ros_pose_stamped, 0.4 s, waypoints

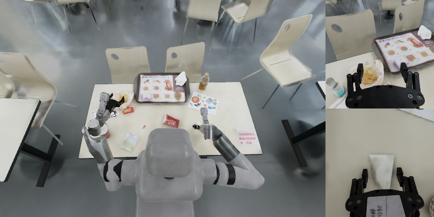R 373 -231 24, 50 2 -87, 4 -100 0, 55. L 462 316 243, 92 -28 -26, -28 -96 1, 70. Camera -111 24 1198, 46 1 -89, 2 -100 1
right_pose: {position: {x: 0.3733, y: -0.2308, z: 0.0245}, orientation: {x: -0.966, y: -0.021, z: -0.259, w: 0.005}}
right_gripper: {position: 0.0551}
left_pose: {position: {x: 0.4622, y: 0.3156, z: 0.2425}, orientation: {x: 0.787, y: -0.112, z: 0.600, w: 0.090}}
left_gripper: {position: 0.0698}

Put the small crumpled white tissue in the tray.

right_pose: {position: {x: 0.3804, y: -0.2311, z: 0.0136}, orientation: {x: -0.969, y: -0.021, z: -0.245, w: 0.003}}
right_gripper: {position: 0.0559}
